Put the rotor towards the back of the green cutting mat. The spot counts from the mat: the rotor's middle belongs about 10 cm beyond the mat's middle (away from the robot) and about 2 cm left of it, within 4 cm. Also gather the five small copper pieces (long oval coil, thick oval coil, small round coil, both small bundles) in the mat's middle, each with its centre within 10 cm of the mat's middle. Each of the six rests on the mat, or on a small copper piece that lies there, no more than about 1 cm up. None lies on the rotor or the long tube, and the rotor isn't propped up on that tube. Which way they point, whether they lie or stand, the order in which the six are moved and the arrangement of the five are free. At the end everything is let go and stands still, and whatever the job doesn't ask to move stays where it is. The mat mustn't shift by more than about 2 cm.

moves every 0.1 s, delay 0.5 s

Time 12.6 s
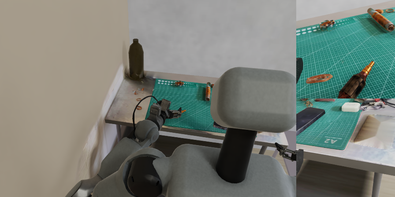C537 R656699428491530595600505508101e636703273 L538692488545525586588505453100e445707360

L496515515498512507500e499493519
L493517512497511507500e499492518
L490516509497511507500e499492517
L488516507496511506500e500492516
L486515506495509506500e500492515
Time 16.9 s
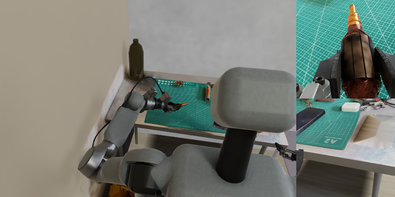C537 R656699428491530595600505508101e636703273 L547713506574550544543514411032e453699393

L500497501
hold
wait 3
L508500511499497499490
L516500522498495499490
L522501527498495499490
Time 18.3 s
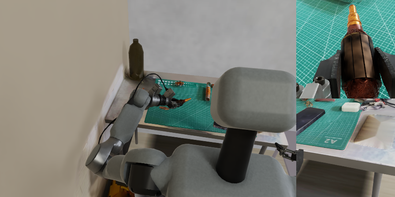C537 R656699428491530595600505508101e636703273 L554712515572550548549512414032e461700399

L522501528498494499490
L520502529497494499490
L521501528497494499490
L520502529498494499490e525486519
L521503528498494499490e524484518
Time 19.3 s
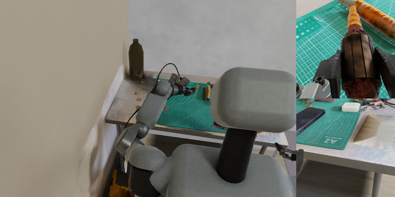C537 R656699428491530595600505508101e636703273 L575712544563549560567503426032e488694418

L504530507e508490506
L500521504
L500512501
L501503500500500500519
L501503499499500500519
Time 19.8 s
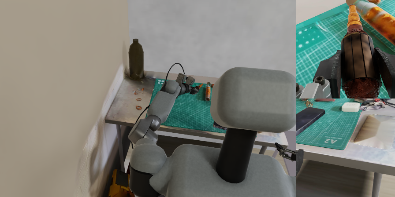C537 R656699428491530595600505508101e636703273 L584719556561549563571501430032e501688424

L501503499499500500516
L501504498499500501505
L501506498
L501505498
L500504499
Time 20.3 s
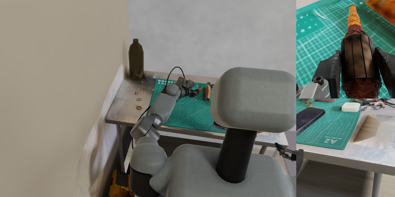C537 R656699428491530595600505508101e636703273 L584725558560549563572501430039e503686425

L496490497
L494476494
L488463492501500499515
L483460488501500499515
L480467487501500500510e465498496
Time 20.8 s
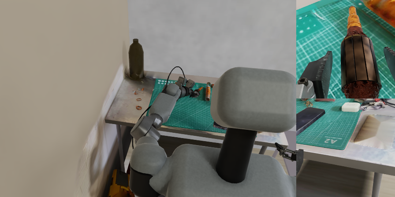C537 R656699428491530595600505508101e636703273 L585725557560550562572501430049e502686425

L483470488e467495497
L490485493
L499493497
hold
hold
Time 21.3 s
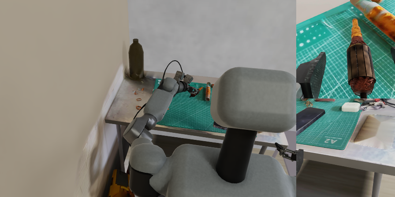C537 R656699428491530595600505508101e636703273 L579713553560551562572499431063e495687424

hold
hold
L501501499500501500500e498498500
L505501495501505501500e496493503
L510501491501510503500e493485506
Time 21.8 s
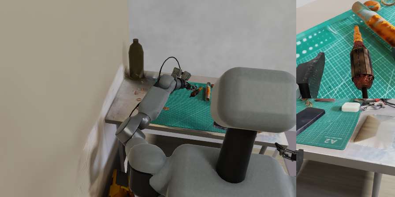C537 R656699428491530595600505508101e636703273 L575707551560550562572501430064e487685424

L509504487501514505500e490477509
L503508484501516507500e487472510
L492514482500517510500e485467510
L479516480498518511500e484463509
L464517480497517512500e482461507
L447517482497515513500e480461505
L435515481496514513500e480461502
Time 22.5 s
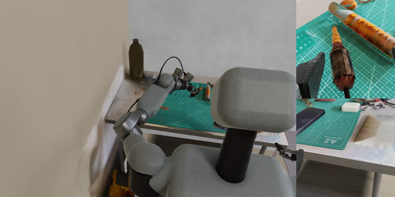C537 R656699428491530595600505508101e636703273 L580708544568552552558504419064e484679426

L426510481495512513500e482463500
L423506483494509513500e483466498
L427501484494507511500e486471497
L436498486496505509500e488476496
L449497490497503507500e490482496
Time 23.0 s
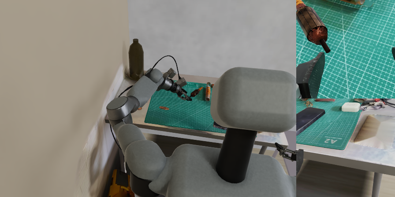C537 R656699428491530595600505508101e636703273 L566716531570567525527508404064e475661429

L469497493498502504500e495489498
L488497498e499495500
L496499500
hold
hold
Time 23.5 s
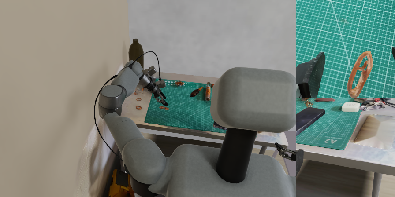C537 R656699428491530595600505508101e636703273 L532718522559580508511501401064e467647429

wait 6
L506511501
L512522501
L514528500
L512525500
L506516501500500500488
L502510500500500500488
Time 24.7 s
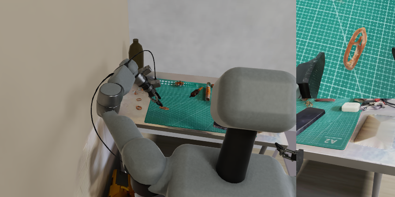C537 R656699428491530595600505508101e636703273 L526718521557582506510501400064e466645428

L500504501500499500460
L500502501500499500460
L500502499500500500460
L500503499500500501475
L499502499500500501486
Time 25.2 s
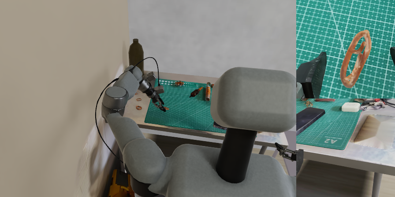C537 R656699428491530595600505508101e636703273 L531728521557582506509501400057e470649430

L499502499499500500486
L499502500499500500486
L502491501
L506479501
L510466502
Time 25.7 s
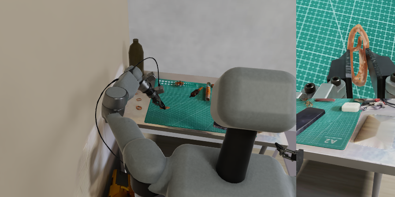C537 R656699428491530595600505508101e636703273 L532728521557582506510501400015e470649430

L510461503
L506475502
L503490501
L502499499
L501499499
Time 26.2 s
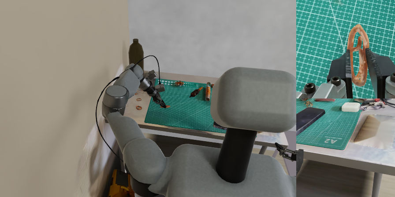C537 R656699428491530595600505508101e636703273 L533724521557582506510500401015e471648430

Le500495500
hold
hold
L500498501
hold
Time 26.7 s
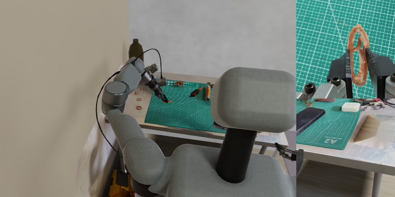C537 R656699428491530595600505508101e636703273 L534716522557582506510500400015e471644430

hold
hold
hold
hold
hold
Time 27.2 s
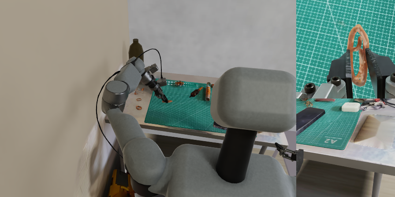C537 R656699428491530595600505508101e636703273 L535716522557582506510500400015e471643430

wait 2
L508500503500492500490
L517500506500485500490
L525499502500484500490
L527499501500484500490
L526499501500484499490
L526500501500483499490
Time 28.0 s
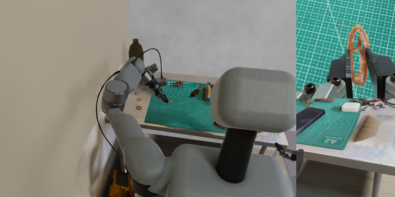C537 R656699428491530595600505508101e636703273 L535716523557582508513500401015e470643430

L525501501499483500490e500500500
L527500501499483499490e508480504
L524501503500483501490
L521503502500484503490
L523503502500484502490
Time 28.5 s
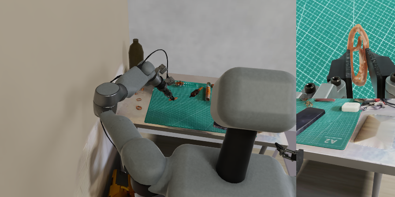C537 R656699428491530595600505508101e636703273 L545716527550582527546501411015e464642427

L523503503500483501490
L526504504500483500490
L530506504500483500490e534496512
L531513504500487500490e539493512
L525518508501492502490
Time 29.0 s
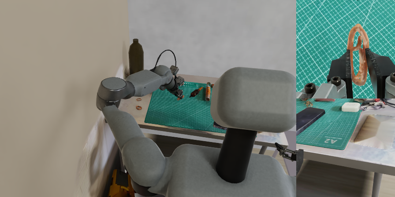C537 R656699428491530595600505508101e636703273 L556716530539582542574500432014e469637429

L514524508500495501490
L510528504
L502520502e512499502
L500511501e508492501
L499501502500501501522
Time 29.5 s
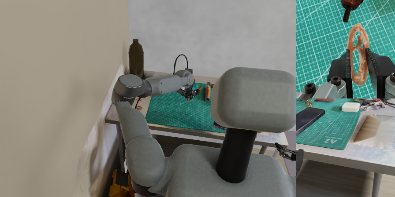C537 R656699428491530595600505508101e636703273 L570719533525582552590500456014e482636434

L500501501500500500522
L500501500500500500518
L501501499500500500505
L501502499
hold
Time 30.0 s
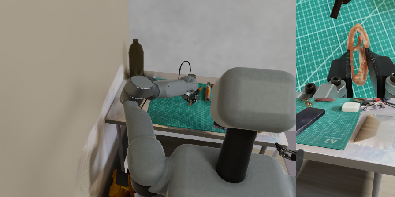C537 R656699428491530595600505508101e636703273 L573728534523582552591500459016e490638435

hold
L500492498
L499482497
L494469495500500500524
L490462493501500500524e485469493
L487465491501501500517e484467491
L484470491501501501505
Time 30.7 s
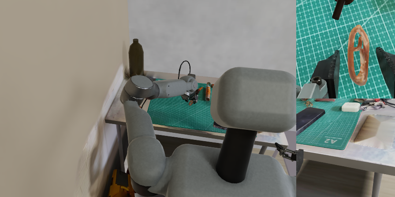C537 R656699428491530595600505508101e636703273 L573728534523582552591500459035e490636435

L489484494
L498494498
L501500498
hold
hold
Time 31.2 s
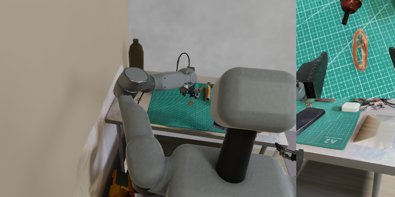C537 R656699428491530595600505508101e636703273 L569714531523582552591500459059e485627433

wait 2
L495500502501498500500e497500499
L481499507503493499500e491502498
L462499513505486498500e482503495
L443501514505480498500e475505493
L429504508505475499500e470507490
L418507499505471499500e467508488
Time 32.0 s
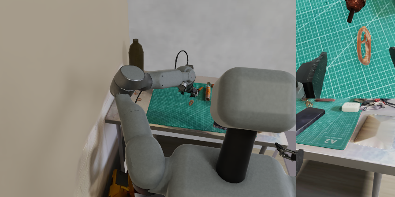C537 R656699428491530595600505508101e636703273 L567711530523582553591501459059e481625432

L414510486503470498500e466508486
L414514474500469499500e467507484
L420516466498470499500e471507485
L436515462498475499500e475506486
L451512466498481500500e480505488
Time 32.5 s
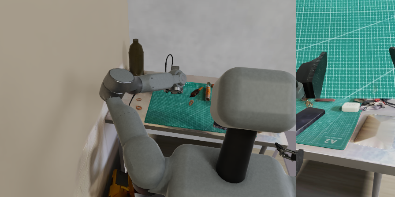C537 R656699428491530595600505508101e636703273 L539711536503576565600501494059e471627428

L473509477498489500500e489503493
L490504491499496499500e495501497
L498501498
hold
hold
